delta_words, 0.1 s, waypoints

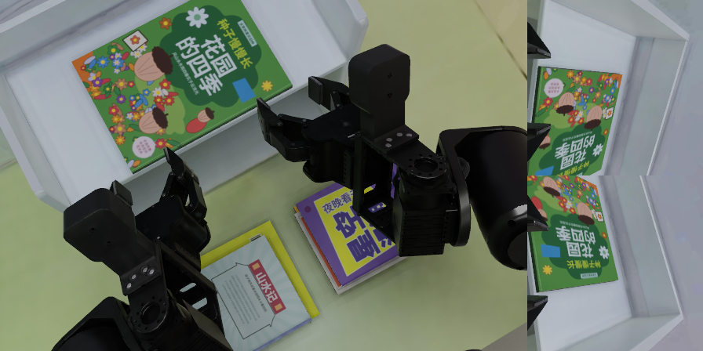R 28 751 250, -54 54 65, 84 29 46, 63. L -127 753 165, -26 54 80, 84 -29 46, 63. Camera 1086, 0 98 21, 100 0 0

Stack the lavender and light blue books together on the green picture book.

R right 19 down 44 near 66 tipnear 1 close 1 L right 24 down 43 near 64 cw 1 close 1
